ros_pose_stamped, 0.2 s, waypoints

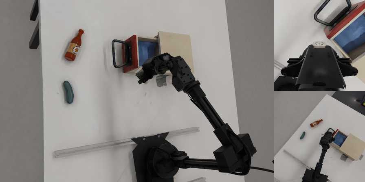R 287 91 127, 2 0 -100, 71 -70 2, 26. Camera 148 501 766, 11 -51 -85, -6 -86 51
pose: {position: {x: 0.2868, y: 0.0907, z: 0.1268}, orientation: {x: 0.922, y: 0.388, z: 0.012, w: 0.003}}
gripper: {position: 0.0261}

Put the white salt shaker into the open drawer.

pose: {position: {x: 0.3025, y: 0.0780, z: 0.1326}, orientation: {x: 0.891, y: 0.454, z: 0.011, w: 0.002}}
gripper: {position: 0.0118}
